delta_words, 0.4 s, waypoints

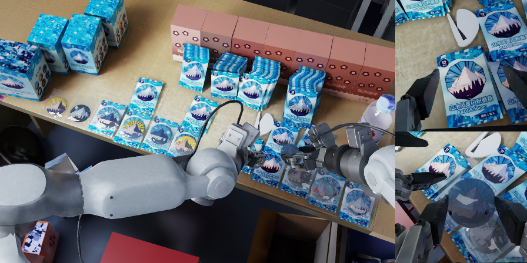R 226 1000 507, -42 76 49, 86 17 48, 53. L 126 1039 549, 32 75 58, 84 5 -53, 69. Camera 1087, 0 87 49, 100 0 0

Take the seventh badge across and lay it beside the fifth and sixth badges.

R right 0 close 13 L right 34 up 35 near 60 tipaway 17 cw 20 tipright 3 close 2
